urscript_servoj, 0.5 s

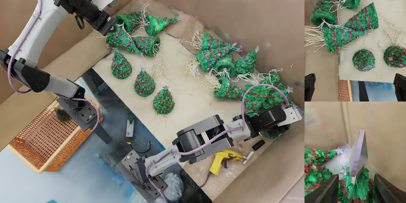R joints -23 122 76 21 6 2, 535 -462 136, 79 -45 -42, -50 -87 0, 40. L joints 13 74 90 -80 5 12, 270 258 312, 46 1 -89, 0 -100 -2, 90. Camera -13 -274 989, 25 26 -93, 71 -70 0
servoj([-0.4096, 2.1269, 1.3208, 0.3731, 0.0979, 0.0409]) # right
rq_move(141) # right
servoj([0.2343, 1.2863, 1.5744, -1.3910, 0.0925, 0.2151]) # left
rq_move(0) # left

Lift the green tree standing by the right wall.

servoj([-0.3954, 1.6340, 1.0575, 0.1169, -0.0188, -0.0076]) # right
rq_move(255) # right
